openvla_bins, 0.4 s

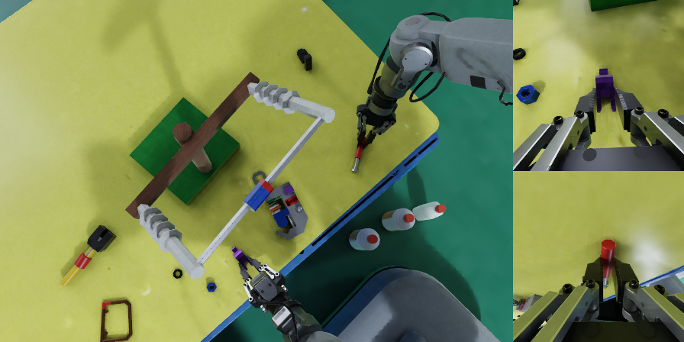R 268 -66 974, -13 64 76, 96 26 -6, 13. L -27 220 919, -50 -41 76, 74 -66 13, 21. Camera 957, 0 -19 -98

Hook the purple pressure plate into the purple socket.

128 125 114 128 128 128 0 128 126 115 128 128 128 0
